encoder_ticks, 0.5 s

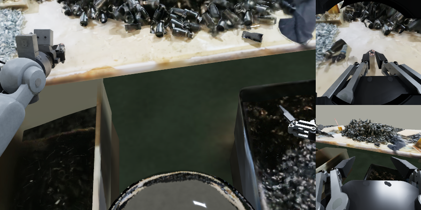R joints -98 62 72 135 37 -34 -27, 418 -319 103, 92 28 -28, 30 -95 1, 98. L joints -1 -41 36 -82 -83 32 -24, 747 288 13, 81 -10 -58, -13 -99 0, 20. Camera 0 0 854, 51 1 -86, -10 -99 -7
933,2756,2862,3586,2474,1657,1740,98,2032,1586,2461,1117,1102,2408,1775,20

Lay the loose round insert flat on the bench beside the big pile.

933,2756,2862,3586,2474,1657,1740,98,2000,1518,2495,1030,1013,2401,1600,0
